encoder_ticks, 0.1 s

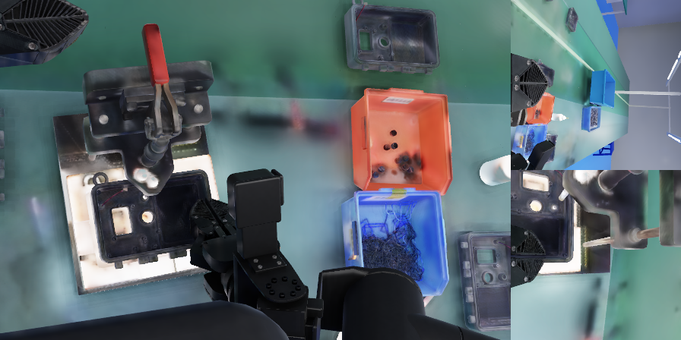R joints 14 -68 45 -143 -74 16 -61, 243 -187 84, 54 8 -84, 14 -99 0, 5. L joints -7 40 -11 -143 41 46 -37, 347 -16 380, 22 -95 -21, -97 -23 0, 0. Camera 147 -3 866, 17 -29 -94, -6 -96 28
2207,1277,2556,420,1211,2233,1352,5,1969,2499,1923,417,2510,2566,1624,0

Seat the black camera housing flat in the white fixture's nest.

2209,1291,2564,443,1226,2231,1369,0,1969,2499,1923,417,2510,2566,1624,0
